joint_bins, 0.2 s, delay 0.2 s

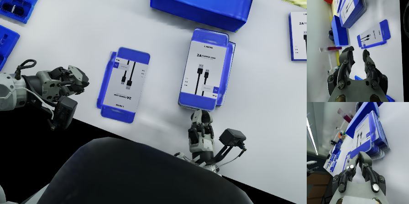R joints -118 -88 79 -105 -52 -17 -1, 338 -76 85, 91 39 -14, 17 -66 -74, 0. L joints 132 -39 -111 -131 122 -35 20, 289 232 185, 49 -63 -60, -71 12 -70, 25. Camera 185 0 1037, 14 5 -99, 35 -94 0

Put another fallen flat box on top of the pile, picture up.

113 133 125 105 108 144 136 0 128 128 128 128 128 128 128 55
